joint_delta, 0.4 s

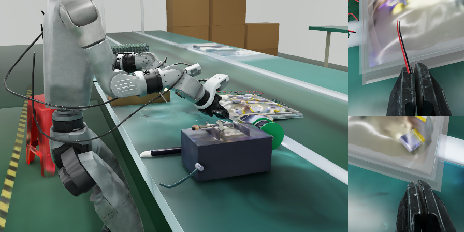R joints -30 -2 -3 13 -10 42 20, 395 -115 21, 76 24 -61, 32 -95 3, 0. L joints -34 22 -23 9 -37 44 19, 396 89 21, 77 -16 -61, -22 -98 -2, 0. Camera -52 -1109 337, 27 92 -28, 96 -28 -2

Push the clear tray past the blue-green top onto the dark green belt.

R467507482558504468481500 L469490501556506473490500
